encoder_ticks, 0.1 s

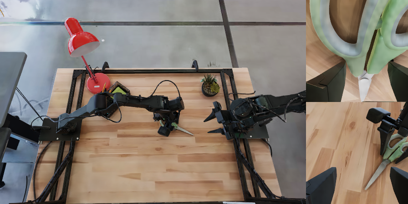R joints 10 30 34 -43 -1 -1, -41 -244 179, -16 75 -65, 98 20 0, 50. L joints 6 141 112 -35 16 -149, 14 -115 14, -24 -44 -87, 88 -47 0, 38. Camera -305 23 1026, 42 -2 -91, -2 -100 1
2161,2394,2430,1558,2035,2036,50,2120,3657,3324,1650,2234,351,38

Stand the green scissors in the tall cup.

2161,2394,2430,1558,2035,2036,50,2120,3658,3322,1652,2234,351,0
